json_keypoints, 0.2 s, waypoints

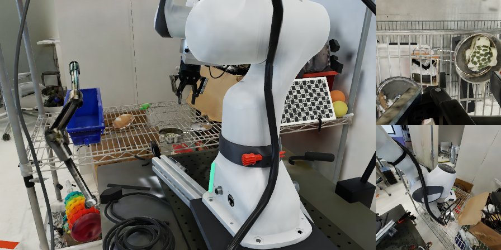R 518 -6 150, -6 13 -99, -8 99 14, 51. Camera -478 254 467, 90 -24 -37, -26 -97 -1
{"arm": {"points": [524.7, -22.3, 268.4, 520.8, -41.0, 144.8, 515.0, 28.6, 154.6]}}

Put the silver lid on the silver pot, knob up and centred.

{"arm": {"points": [558.4, -50.3, 239.2, 557.8, -74.7, 116.4, 550.6, -4.3, 123.0]}}
